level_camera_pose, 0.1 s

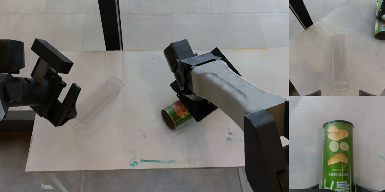R 127 718 412, 35 86 36, 54 13 -83, 74. L -197 630 357, 45 75 48, 74 -1 -67, 74. Camera 763, 0 85 52, 100 0 0
R532680353535586536554513417074 L451657339545575548574499433074

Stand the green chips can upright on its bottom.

R532684353535587535554511417074 L451657339545575548574498433074
